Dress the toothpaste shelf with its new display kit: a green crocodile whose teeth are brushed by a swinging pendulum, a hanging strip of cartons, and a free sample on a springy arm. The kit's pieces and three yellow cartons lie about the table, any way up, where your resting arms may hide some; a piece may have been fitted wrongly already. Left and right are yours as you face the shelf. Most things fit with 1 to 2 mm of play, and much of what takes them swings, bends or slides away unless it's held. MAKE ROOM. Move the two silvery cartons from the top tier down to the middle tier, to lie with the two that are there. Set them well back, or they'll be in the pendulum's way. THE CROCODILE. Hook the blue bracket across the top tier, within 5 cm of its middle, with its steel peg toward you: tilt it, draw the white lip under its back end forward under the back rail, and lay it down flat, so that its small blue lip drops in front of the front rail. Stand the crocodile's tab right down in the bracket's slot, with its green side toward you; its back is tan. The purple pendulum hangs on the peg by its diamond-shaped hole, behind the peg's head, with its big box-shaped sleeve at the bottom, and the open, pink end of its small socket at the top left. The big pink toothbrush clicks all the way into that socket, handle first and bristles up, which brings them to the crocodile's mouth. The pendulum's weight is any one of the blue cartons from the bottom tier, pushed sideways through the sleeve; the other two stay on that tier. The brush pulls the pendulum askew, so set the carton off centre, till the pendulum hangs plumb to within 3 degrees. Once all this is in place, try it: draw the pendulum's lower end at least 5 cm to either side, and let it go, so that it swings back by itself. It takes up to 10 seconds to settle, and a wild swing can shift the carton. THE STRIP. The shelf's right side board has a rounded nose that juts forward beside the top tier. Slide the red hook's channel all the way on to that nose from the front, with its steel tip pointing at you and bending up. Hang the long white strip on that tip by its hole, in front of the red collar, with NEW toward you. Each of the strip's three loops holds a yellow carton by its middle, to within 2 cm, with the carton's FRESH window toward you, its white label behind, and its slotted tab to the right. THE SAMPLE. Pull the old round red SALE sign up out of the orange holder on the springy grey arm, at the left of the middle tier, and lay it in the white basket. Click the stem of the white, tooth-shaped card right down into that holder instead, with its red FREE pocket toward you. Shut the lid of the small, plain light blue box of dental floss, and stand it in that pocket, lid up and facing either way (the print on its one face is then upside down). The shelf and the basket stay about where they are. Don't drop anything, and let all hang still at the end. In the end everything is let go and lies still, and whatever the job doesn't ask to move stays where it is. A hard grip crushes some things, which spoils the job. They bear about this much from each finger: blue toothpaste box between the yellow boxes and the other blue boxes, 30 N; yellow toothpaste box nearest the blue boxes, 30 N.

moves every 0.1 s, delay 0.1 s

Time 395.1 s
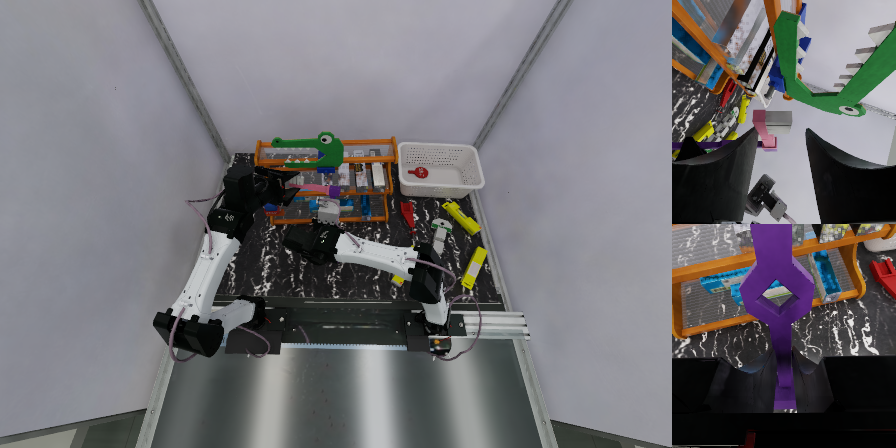C560 R497690360519543588598500479016 L469652371548539579508409540052

L488497462497500505516
R513493503500499501490 L501513473497501511512
R527488506 L512533487496501516500
R533484507 L517545497495500519500
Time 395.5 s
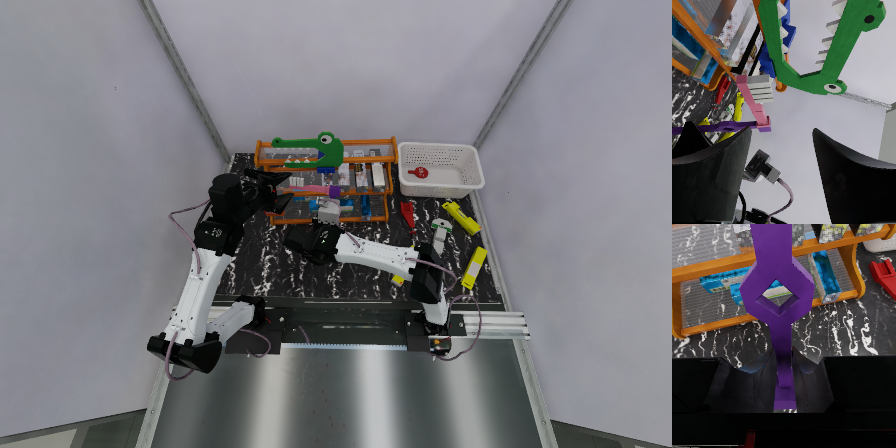C560 R498690360519543588598499480016 L467646362547533581508406534067

R537481510501499502490 L516554503495497522500
R535483510 L512552508497495523500
R535491508499497500490 L511548510500494524500
R535492508498497499490 L511548510501494524500
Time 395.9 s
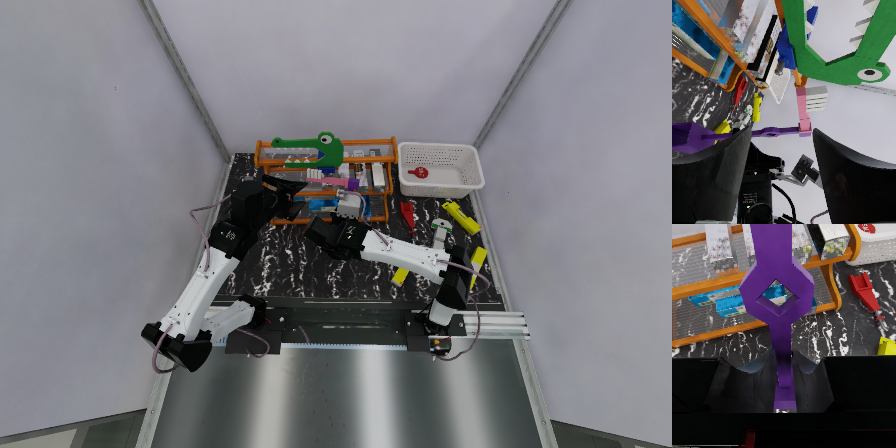C560 R512682362519541589598500479016 L476655361545539580522408532067

R534492509498497500490 L510547510502494525500
R533492508498496500490 L510546510502494525500
R533492508499496500490 L510546510503494525500
R532491508499495500490 L511546509503494526500
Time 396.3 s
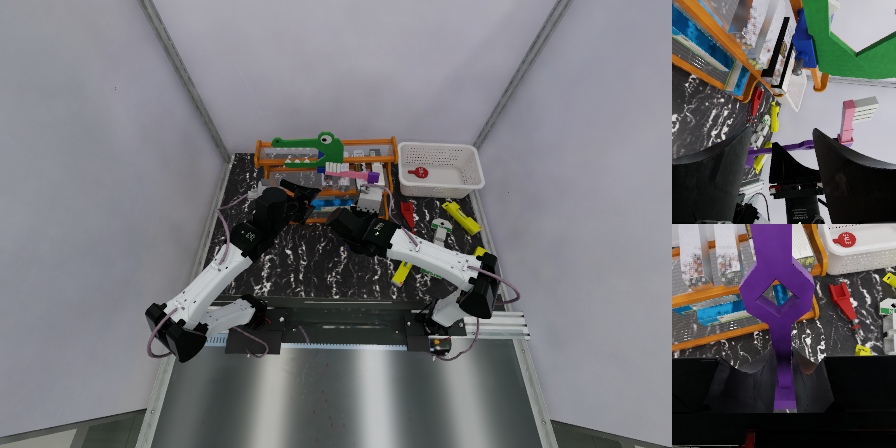C560 R526677363520542589598499478016 L484663363539541583535411528067

R529492509499495501490 L510546508503495526500
R529492509499495501490 L510545508503495526500
R529492510499494501490 L510546508503495527500
R526493509498494500490 L509545506503495526500
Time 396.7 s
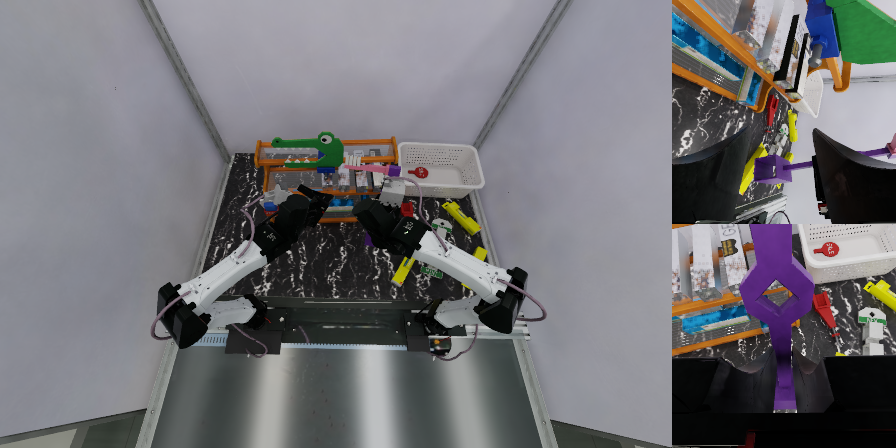C560 R540672365520542589598499478016 L492672365532541585549416523067

R526492510499494500490 L509545506503496527500
R525491511499493501490 L508546505503496527500
R525493511499493501490 L508544505503496527500
R526491512500493501490 L508545504503496528500
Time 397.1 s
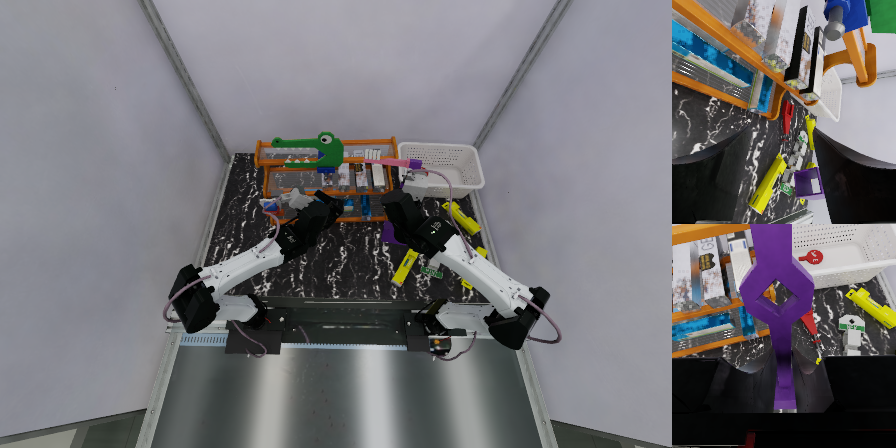C560 R554668366521542588597499477016 L499681367525541588562423518067

R524489513501493502490 L508545504503496528500
R524489514501493502490 L507544504503496528500
R524489515501494502490 L507542504504496528500
R523487516502494502490 L507539504505496527500
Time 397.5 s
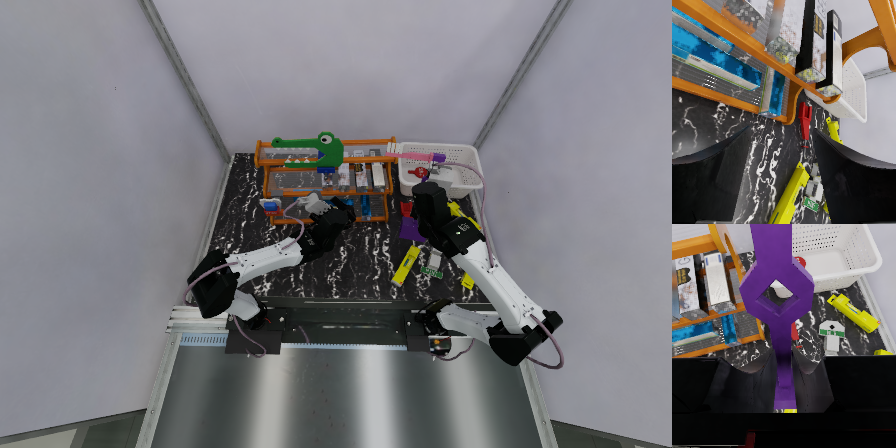C560 R568663367523542588597499475016 L507691369518540590574434515067

R523485517502493503490 L508535504505496527500
R510485516503492503490 L502525503504496522500
R497485514504491504490 L506525504505495523500
R485485513506491504490 L510526506506495525500
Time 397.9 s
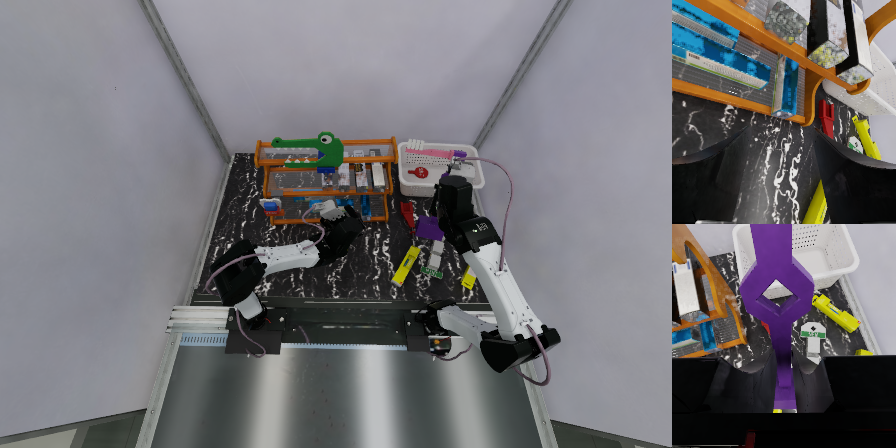C560 R580663369526545585596497472016 L513701369512539591583446512067

R483485512506491504490 L510525505506495524500
R486485512506493504490 L512533504505496527500
R486485512506494504490 L510533504506496529500
R487485512506494504490 L509525505506496526500
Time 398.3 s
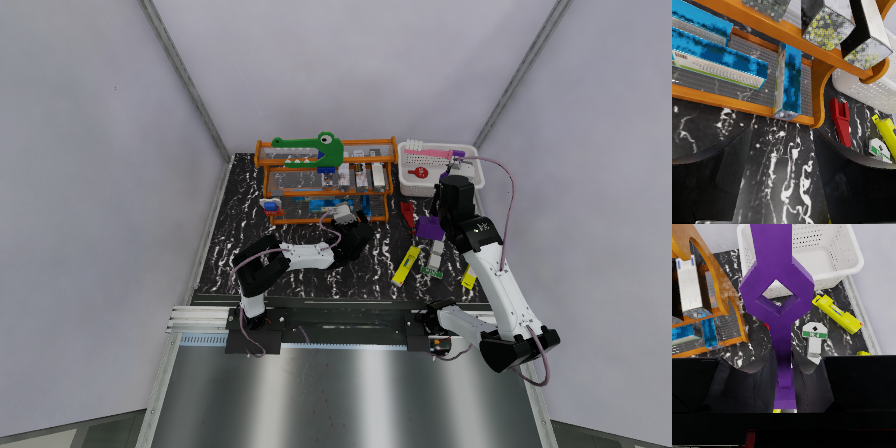C560 R580663369524546586597497475016 L520709371506534594590458509067

R487485512506494504490 L511528503506496527500
R487485512506494504490 L508527502505495526500
R488485512506495504490 L509525503506495525500
R488485512507495504490 L503521500503495522500
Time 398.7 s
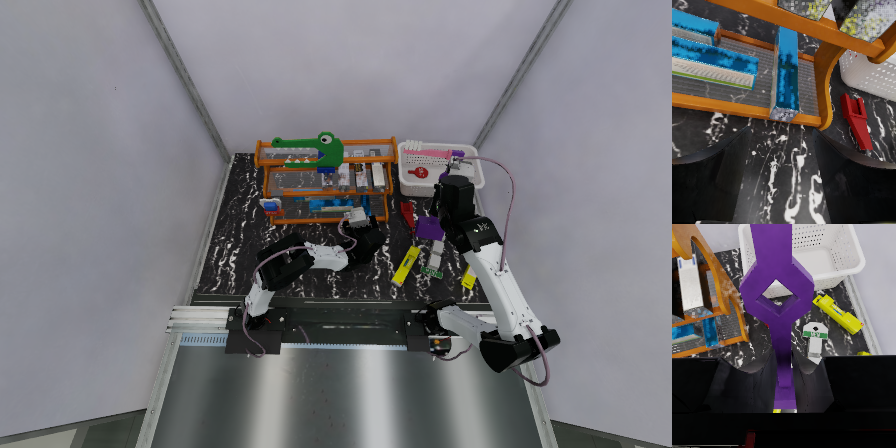C560 R579663369523546586597497475016 L527716373502528596596471507067

R488485512507495504490 L499519499503495521500
R488485512506495504490 L498515499502495520500
R488485512506495503490 L500515500502496519500
R488485512506495503490 L499519498501496519500
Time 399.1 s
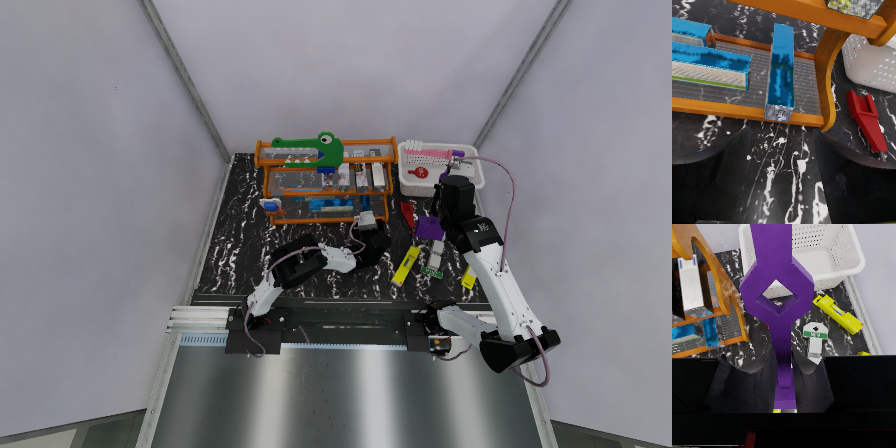C560 R579663369523546586597498475016 L531720374498523597598480507067

R488485513506495503490 L497519497500497518500
R488485513506495504490 L497518496500496517500
R488485513506495504490 L498516496500497517500
R488485512506495504490 L498516496500496516500
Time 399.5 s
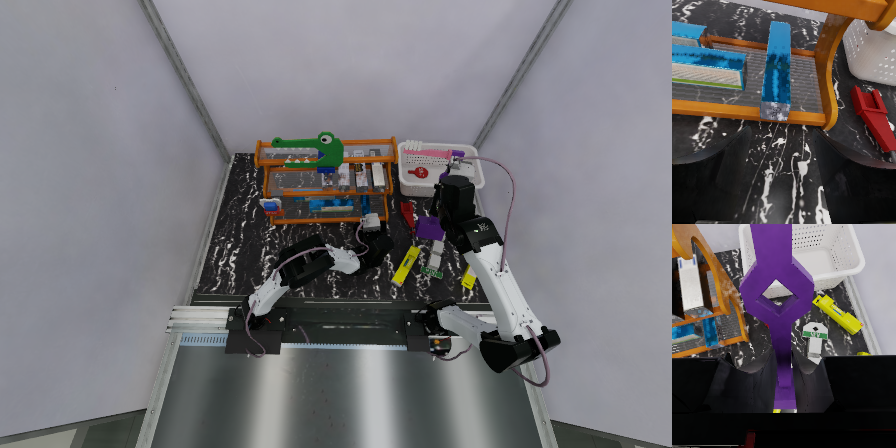C560 R579663369523546586597497476016 L533723375496520598599486507067

R488485512506495504490 L497517496499497516500
R488486512506495504490 L495515496498497515500
R488486513506495504490 L493513496498497514500
R488485512506495504490 L492512495498497513500
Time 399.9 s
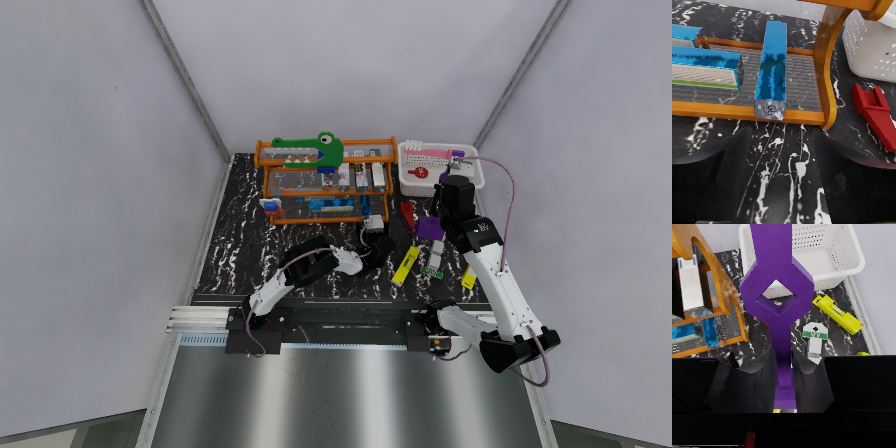C560 R579663369523546586597497476016 L535724375496518598599489506067

R488486512506495504490 L492512495498496512500
R487485512506495504490 L492513495497496513500
R488486512506495504490 L492514494497497513500
R488485512506495504490 L492514494497497513500
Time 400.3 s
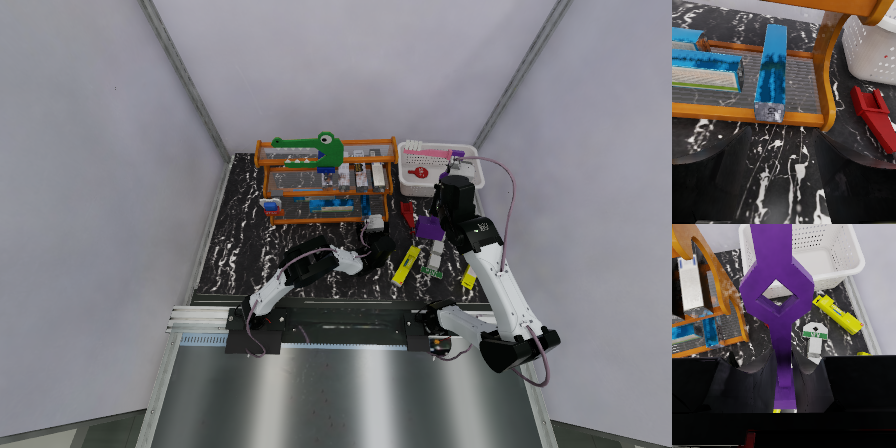C560 R579663369523546586597497476016 L535724376495517598599489507067

R488485512506495504490 L492516494496497513500
R488486512506495504490 L492515494496497513500
R488485512506495504490 L492516494496497513500
R488486513506495504490 L492516494496497513500
R488486512506495504490 L491516494496497513500
R488486512506495504490 L491516494496497513500
R488486512506495504490 L492516493496497513500
R488486512506495504490 L491516494496497513500
R488486512506495504490 L491516494496497513500
R489486512506496503490 L491516494496497513500
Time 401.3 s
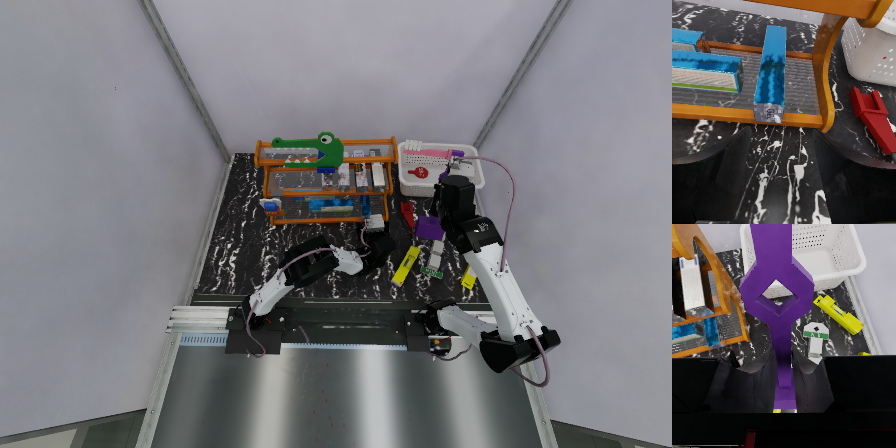C560 R579663369522545586597498477016 L535723376495517598599489507067

R491488511506497503490 L491516494496497513500
R494493509504498502490 L491516494496497513500
R495497507 L492516494496498513500
R496499506 L493515495496498511500
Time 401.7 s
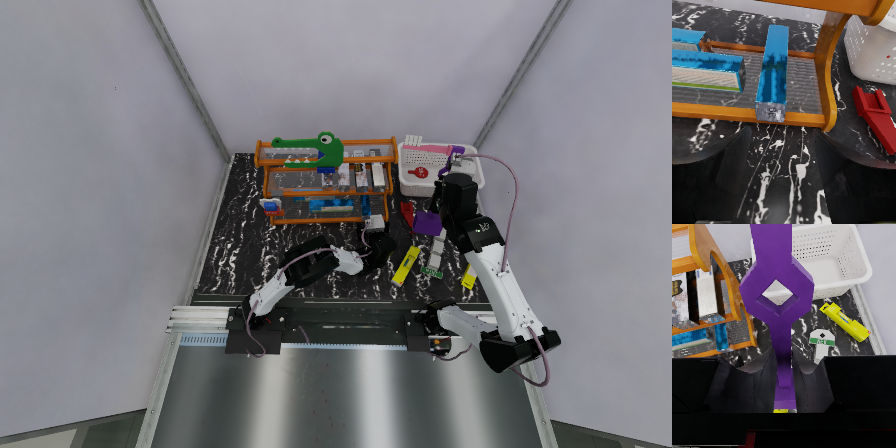C560 R577660370519542589598501479016 L535724375494517598599491508067

R497499506 L494512496497499510500
R497499506 L494508498498499508500
R497499505 L495507498498499507500
R497499505 L496507498498500506500
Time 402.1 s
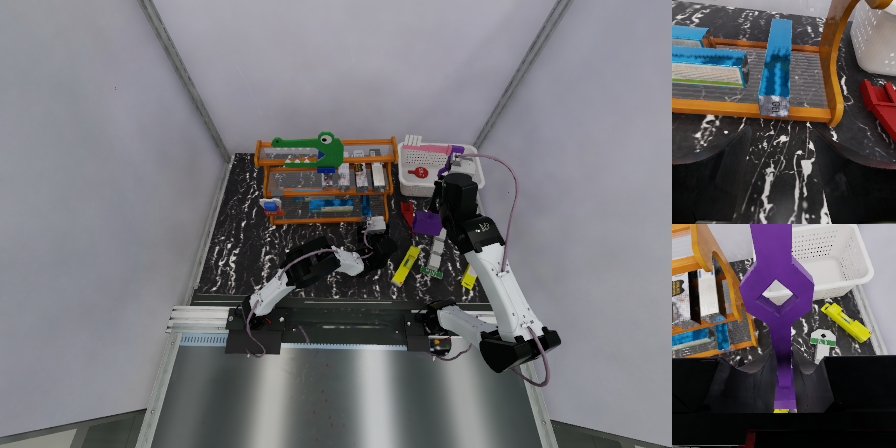C560 R577660370518542589598502479016 L534726375492518598599495509067

R498499506 L496506498498500506500
R498499506 L496506498498500506500
R498499505 L495507513499502506500
R497499505 L494507528499503506500
R497499505 L495507528499504505500
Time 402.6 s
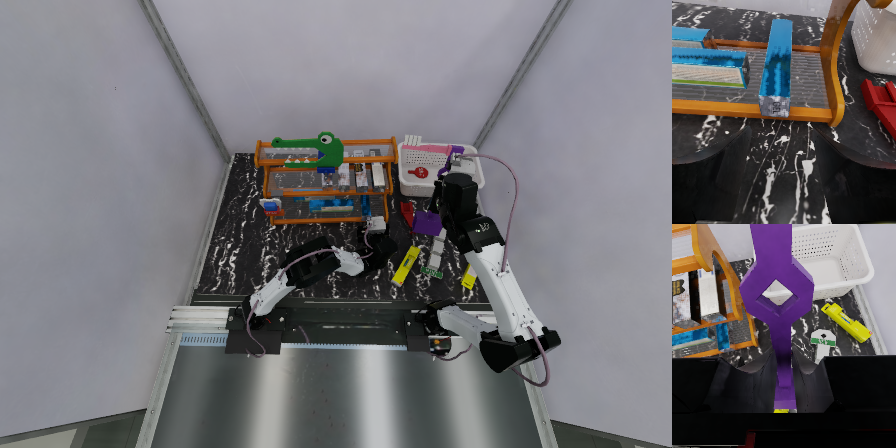C560 R577660370518542589598502479016 L534726375492517598600496509067

R498499506 L493508537499504505500
R498499506 L493507539500504504500
R498499505 L497506530500505503500
R497499505 L497507528499504503500
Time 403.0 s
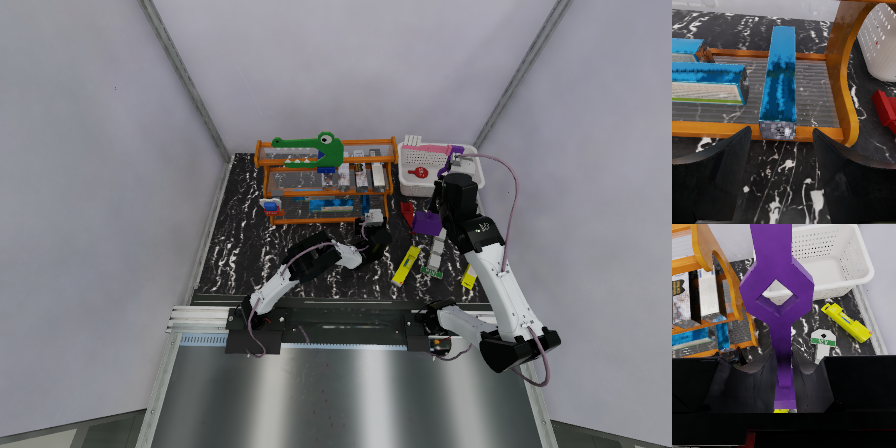C560 R577660370518542589598502480016 L532728385492516598600497508067

R497499505 L497507525499504504500
R498499505 L498505525499504503500
R498499506 L497506524499503503500
R498499506 L496507521498503503500
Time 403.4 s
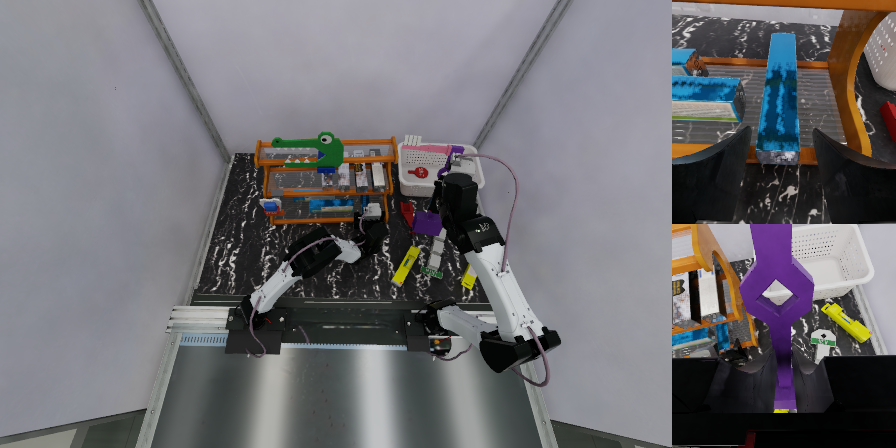C560 R577660370518542589598502480016 L531729392493516599600498507067

R498499506 L498506518498503503500
R498499505 L499505513498503503500
R498499505 L499505512498503503500
R498499505 L498506512498502503500
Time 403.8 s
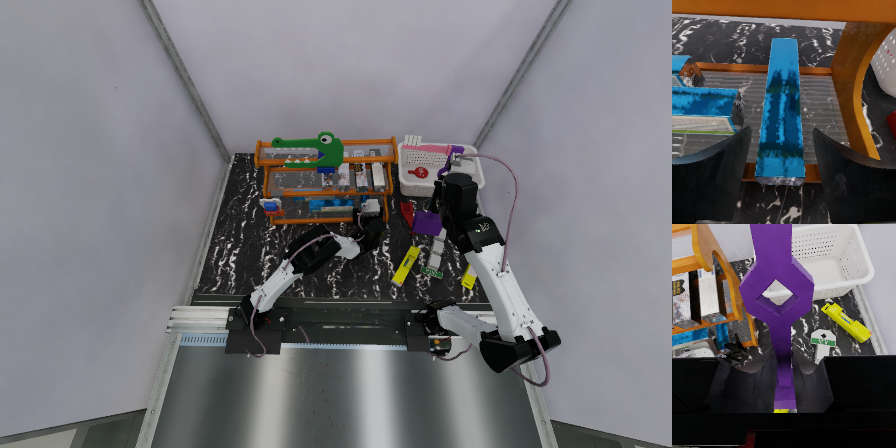C560 R577660370518542589598502480016 L531729396494515599600497507067

R498499506 L498506513498502503500
R498499505 L497507514498501504500
R498499505 L496507513498502504500
R498499504 L496507510497502504500
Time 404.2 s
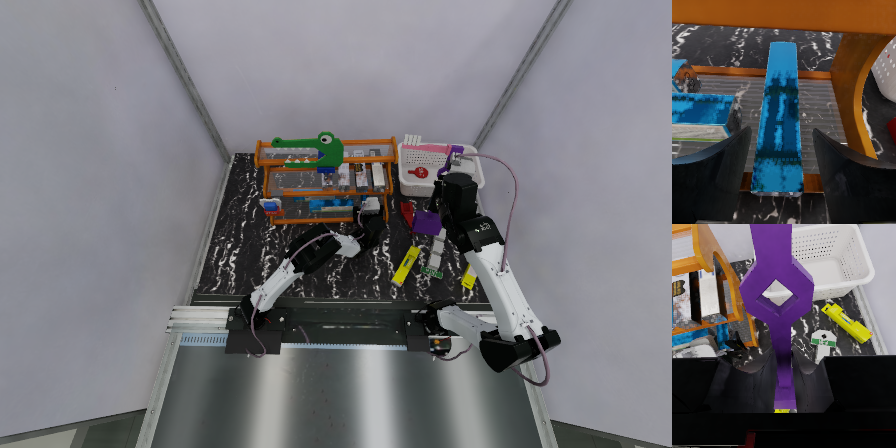C560 R577660371518542589598502480016 L531729398494515599600497507067

R498499504 L496507507497502504500
R498500504 L497506505497502504500
R498500504 L498506504497502504500
R499500503 L498506504497502504500
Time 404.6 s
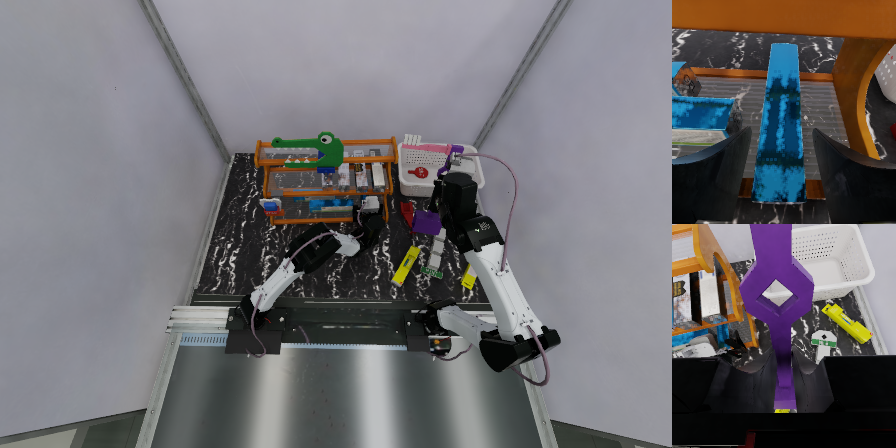C560 R577660371518542589598502480016 L531729399493515599600497507067

R499500503 L498506504497502504500
R499500502 L498506504497502504500
R499500502 L498506504497502504500
R499500502 L497505504498502503500
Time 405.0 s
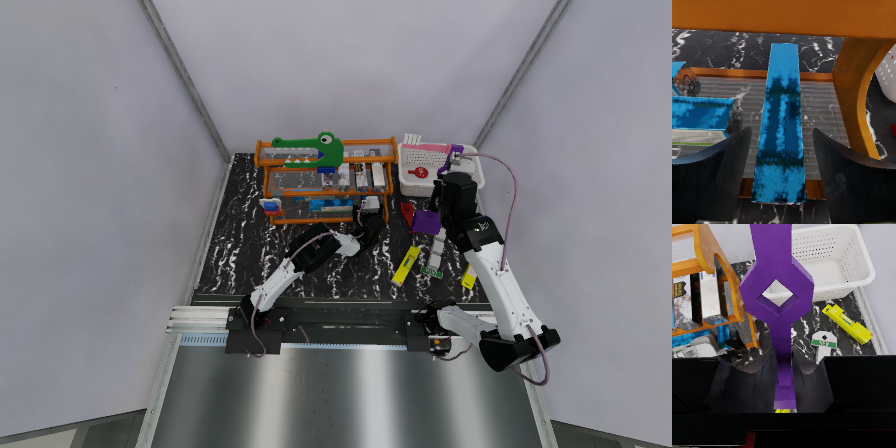C560 R576659371518541589598502480016 L531729399494515599600497507067

R499500502 L497504503498501503500
R499500502 L498503502
R499500502 L499502500
R499500502
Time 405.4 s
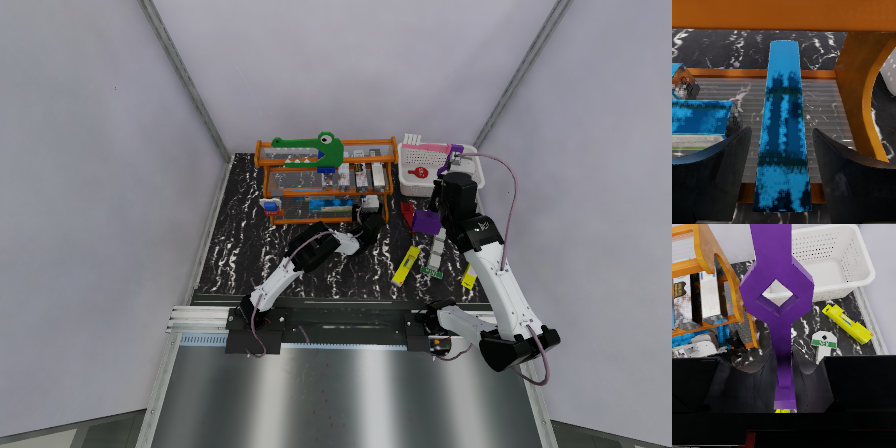C560 R576659371518541589598502480016 L530730400495517598600500506067

R499500502
hold
hold
L500500500500500500491
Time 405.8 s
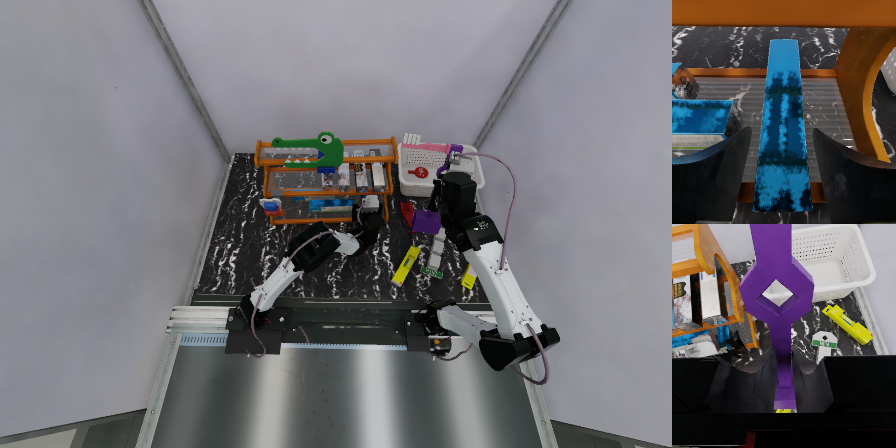C560 R576660372518541589598502480016 L530731400495517598600500505067

L500500500500500500491
L500500500500500500482
L500500500500500500482
L500500500500500500482
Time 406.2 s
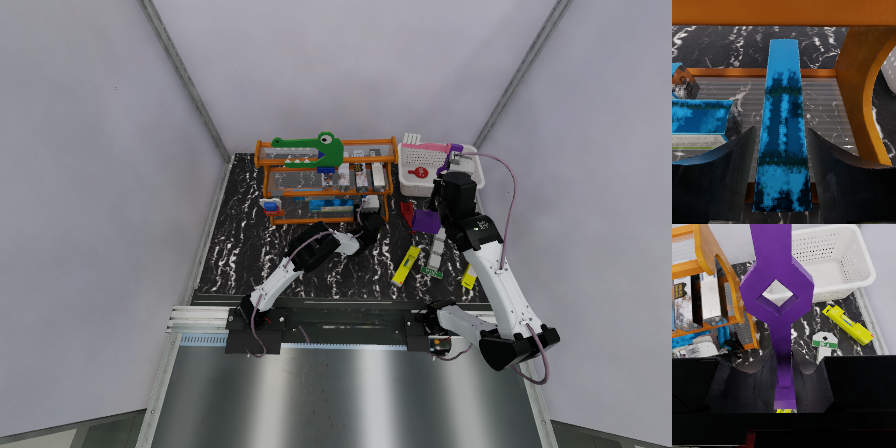C560 R576659372518541589598502480016 L530731400495517598600500505051

L500500500500500500482
L500500500500500500482
L500500500500500500482
L500500500500500500491
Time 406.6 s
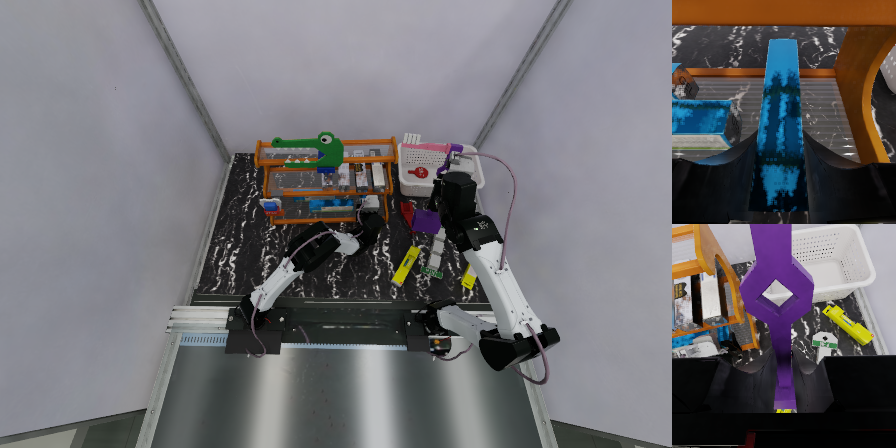C560 R576659372518541589598502480016 L530731400495517598600500505037

L499500500500500500491
L500500500500500500491
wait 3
R494495508502493498490 L499490500
R488490517504485496490 L499481500
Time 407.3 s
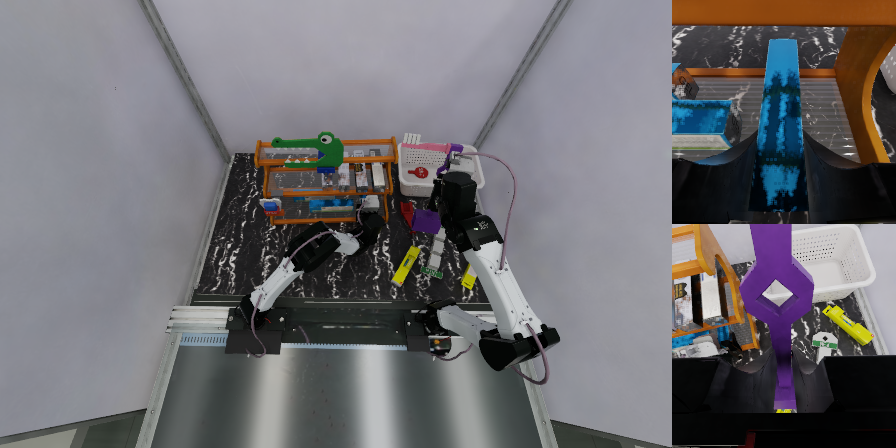C560 R576659372517541589598502480016 L530731400495517598600500505037

R484486524506480495490 L500477485
R483484527507478494490 L501473471500499500490
R485486521506481495490 L501473467
R484485518506482496490 L501472459502497497490
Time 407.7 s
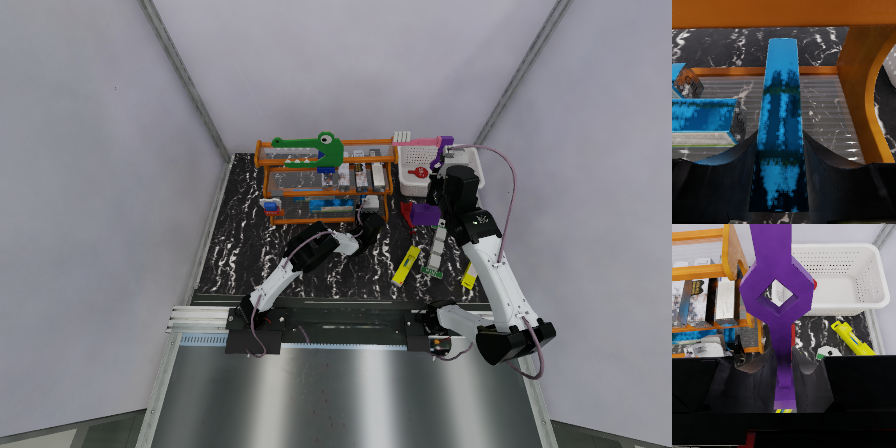C560 R572657378504538592600498496016 L529730398495519598600504505037

R485485517506482497490 L503471454503497495490
R486485518507482497490 L500470450504495493490
R489488514506486497490 L498468463505495492490
R488489513505486497490 L498468463505495491490
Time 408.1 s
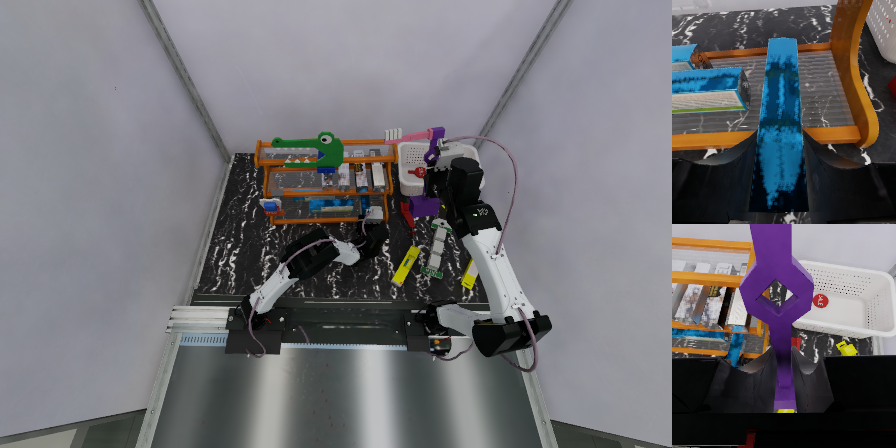C560 R568654383491534593599495512016 L531730385495521598600508503037

R487488514505485497490 L496469462504494491490
R487485517506484497490 L495470455504494491490
R490489513505487498490 L496470464504494491490
R488489512505486498490 L499471461504496492490
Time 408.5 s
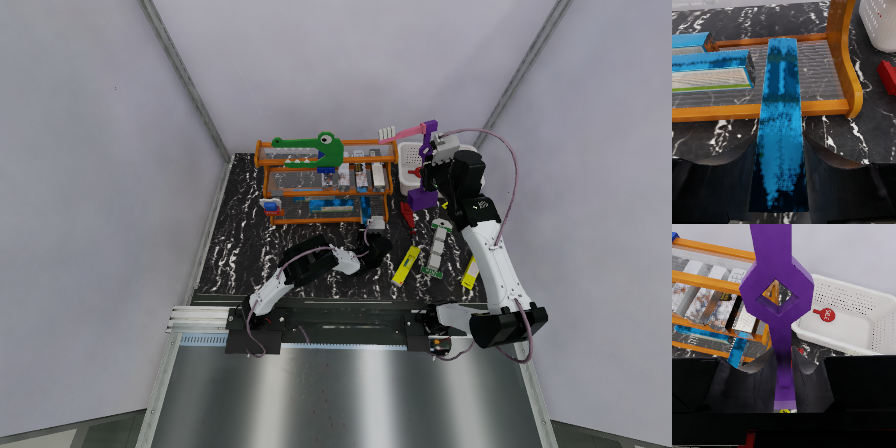C560 R564651387480532593597491524016 L531728374495521598600508503037

R487489512506485497490 L497474460503496493490
R487486515506483497490 L495476453503497494490
R490489512505486498490 L495476462503496494490
R487488514506483497490 L496472461503498493490
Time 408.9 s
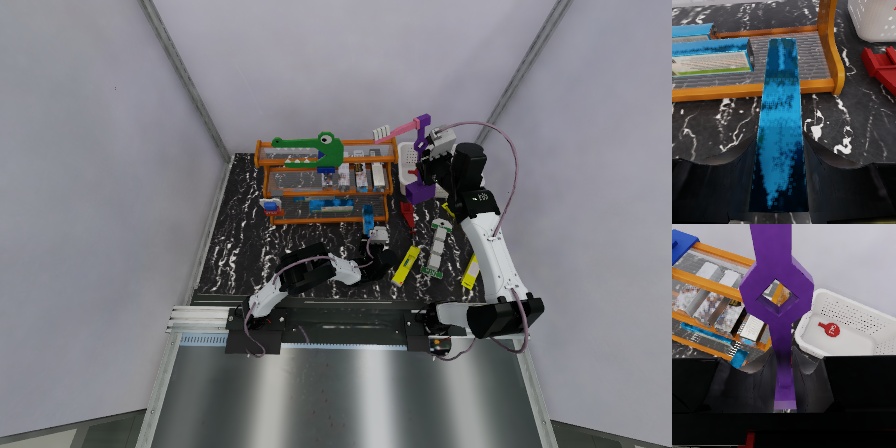C560 R561649391469529591593488536016 L533726362497521598600507501037

R484487516506480496490 L494468463503500492490
R485487514506482497490 L491470470504499492490
R490492508504487498490 L488463485503504491490
R494498499502492499490 L487460499502510490490
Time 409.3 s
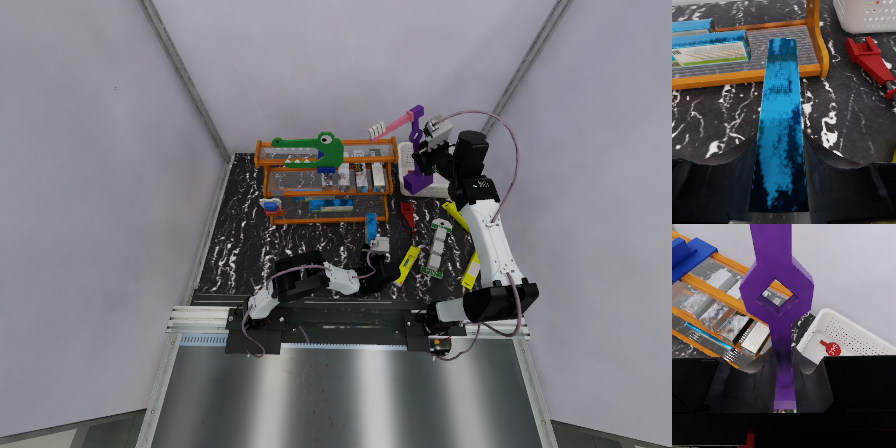C560 R557646397457526586586483548016 L533722352502522598600506496037

R497498497501495500490 L486456507501517490490
R499498497 L491449512500521488490
R500498498 L498445512500525486490
R501498498 L502447508500527486490
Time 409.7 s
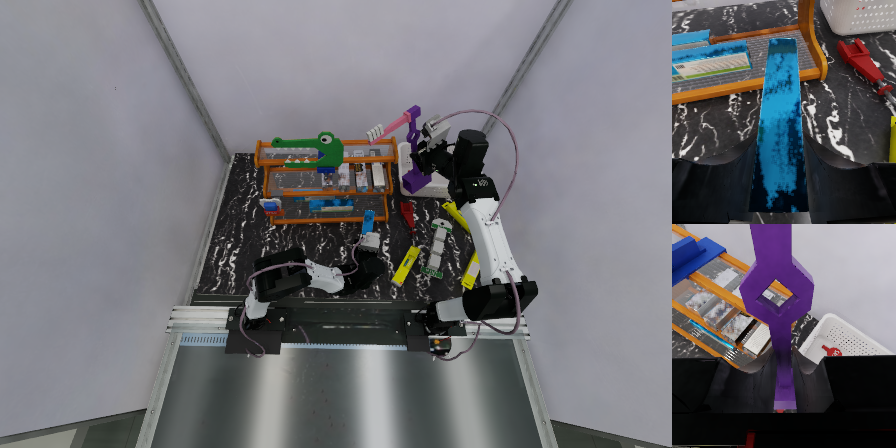C560 R556645396453526585584482551016 L527716354516525596598503482037

R501498498 L504451505500530488490
R501499498 L504454503500531489490
R501499498 L504454502500532489490
R501499498 L503454499499532490490
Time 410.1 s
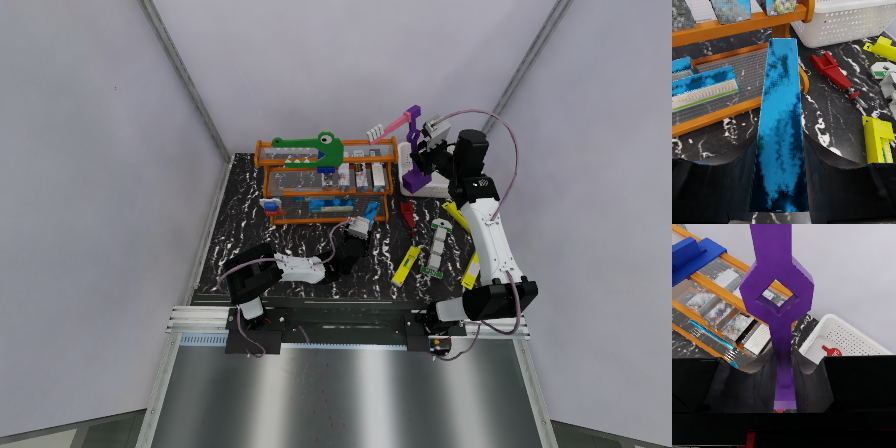C560 R556645396453525585584482552016 L524705359540526588591495460037

L503456497499533491490
L503458495499534492490
L503459494499534492490
L504457493500534492490
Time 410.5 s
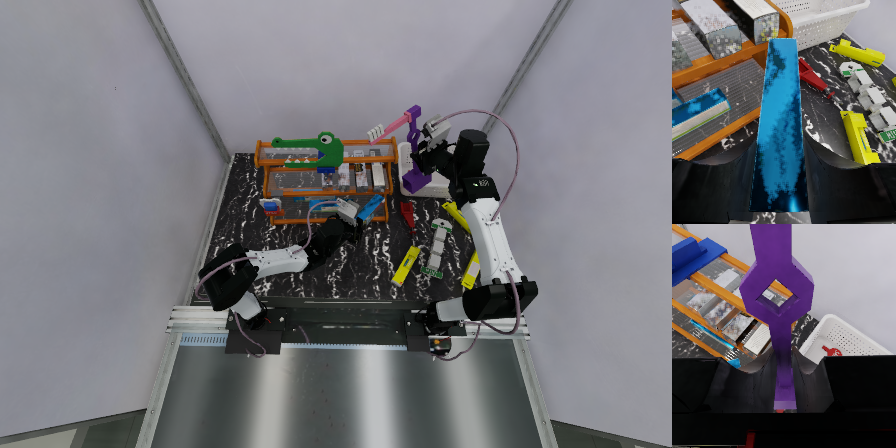C560 R556645396453525584583482552016 L520697363562528573578487439037

L506450492501535490490
L507442492502535488490
L506437492503535487490
L505439491504534488490
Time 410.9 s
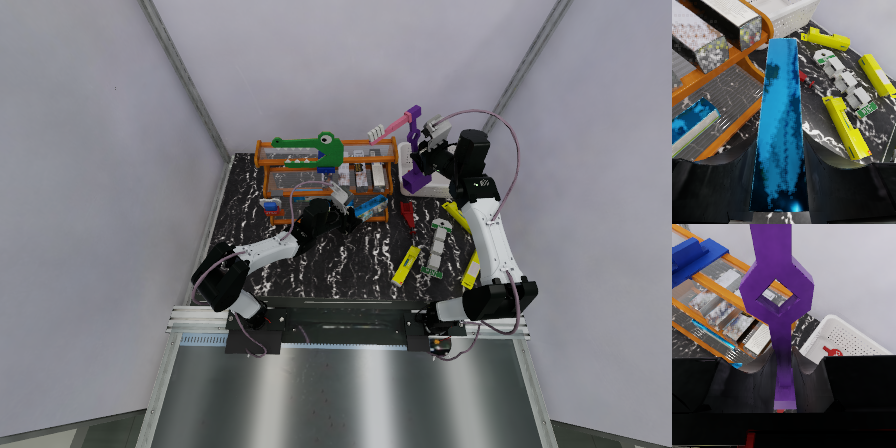C560 R556645396452525584583482553016 L518692367579531553560479423037

L506450488505528490490
L510462488504524492490
L513474489503521494490
L511480492502517495490
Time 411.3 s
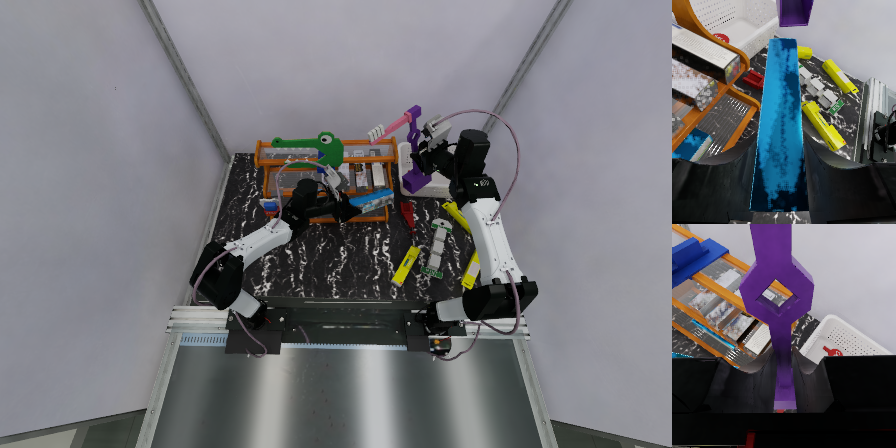C560 R556645396452525584583482553016 L518680368591523534539475412037

L511481495503511496490
L510481495504508496490
L513480496505506496490
L514481497506505495490
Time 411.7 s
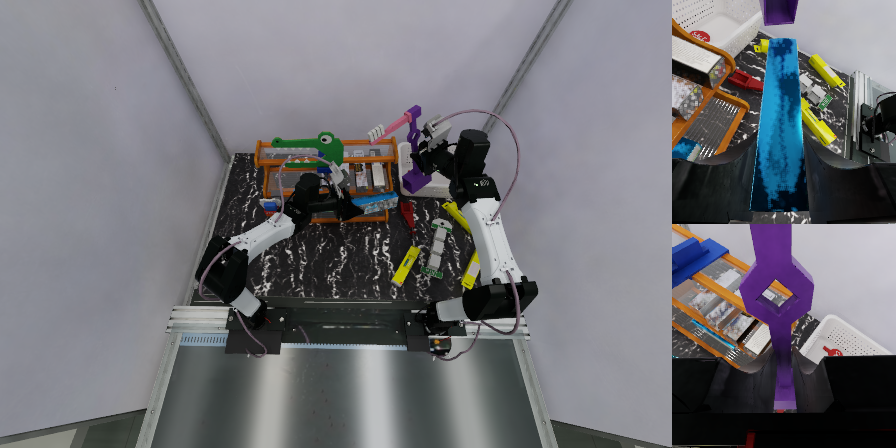C560 R556645396452525584583482553016 L520680368594524525531472409037

L514483497506504496490
L515483496506504496490
L514480495506504495490
L512479496506503495490
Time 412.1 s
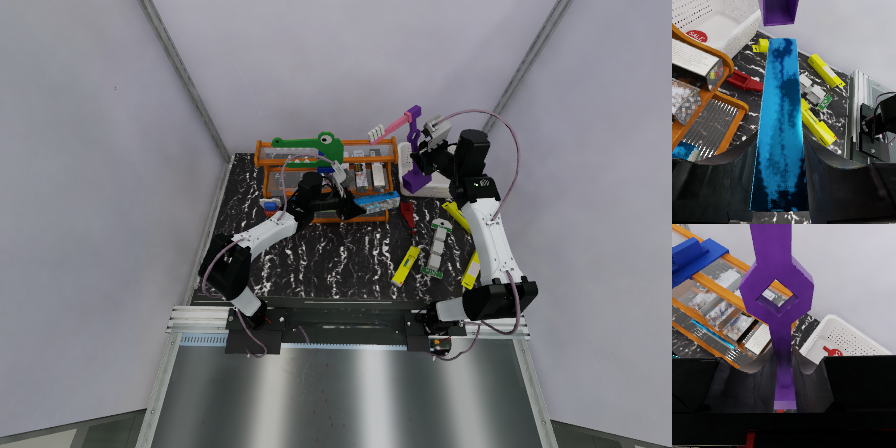C560 R556645396452525584583482553016 L522680369594524524530471409037

L509480497506503495490
L508480497506502495490
L508480497506502495490
L507480497506502495490
L507480497506502495490
L507480497506502495490
L507480497506502495490
L507480497506502495490
L507480497506502495490
L505482498505502496490
